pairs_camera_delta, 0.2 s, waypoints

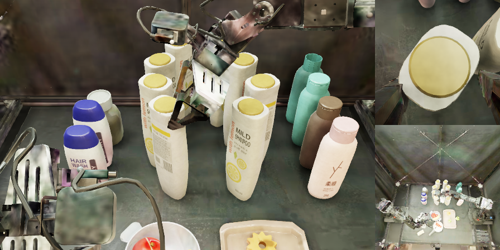R -21 -21 597, -59 58 57, 8 -66 75, 52. L -119 119 452, 44 23 87, -7 -96 29, 52. Camera 577, -1 -75 -66

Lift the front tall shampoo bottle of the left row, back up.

R: position x=-2 y=+2 z=-4 rotation rx=-0.1 ry=-0.2 rz=+0.1 | L: position x=+5 y=-27 z=-4 rotation rx=+9.5 ry=+1.2 rz=-2.1
